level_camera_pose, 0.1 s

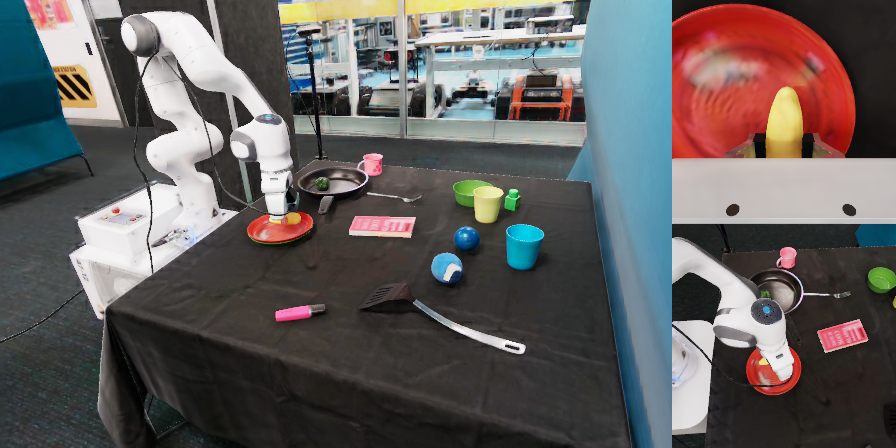R -191 519 1047, 1 100 0, 2 0 100, 29. Camera 558, -4 47 88, 100 9 0
R452630512501600500502500600029

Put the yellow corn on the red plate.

R452631512501600500502500600000
